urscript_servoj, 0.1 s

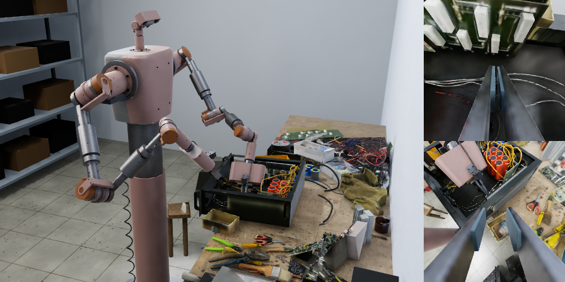R joints 123 -58 -95 -110 61 99 -18, 453 -294 211, 44 47 -77, 73 -68 0, 27. L joints -126 -108 144 -53 -48 52 42, 523 -148 41, 6 -70 -71, -100 -9 0, 3. Camera 941 -1678 879, -32 88 -34, 94 34 0
servoj([2.1550, -1.0204, -1.6647, -1.9192, 1.0582, 1.7224, -0.3128]) # right
rq_move(168) # right
servoj([-2.2046, -1.8789, 2.5215, -0.9192, -0.8371, 0.9032, 0.7305]) # left
rq_move(245) # left

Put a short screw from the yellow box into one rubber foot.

rq_move(169) # right
servoj([-2.2138, -1.8705, 2.5444, -0.9192, -0.8472, 0.8987, 0.7154]) # left
rq_move(231) # left
